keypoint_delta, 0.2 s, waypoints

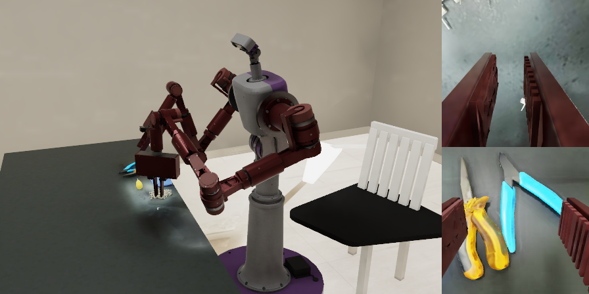R -355 711 1950, -54 82 -21, -37 0 93, 51. L -236 773 1605, 0 100 0, 97 0 -26, 14. Base. Camera 820, 0 34 94, 100 0 0

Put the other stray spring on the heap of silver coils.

R500500500498500504501500495 L500501470499501493497500511 B500500500
